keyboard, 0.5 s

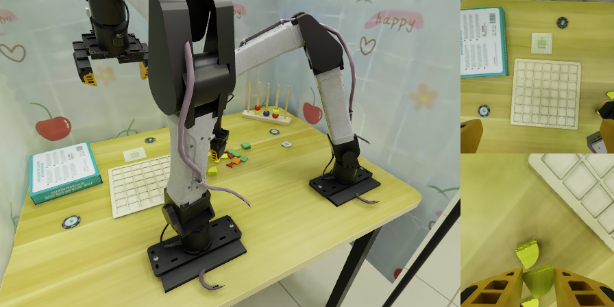R -62 409 592, -9 99 -6, -93 -7 35, 24. L -250 163 552, -25 88 40, 87 2 50, 94. Camera 474, 0 56 83, 100 0 0

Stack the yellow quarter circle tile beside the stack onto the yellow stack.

R> d7 f28 s1 l4 x5
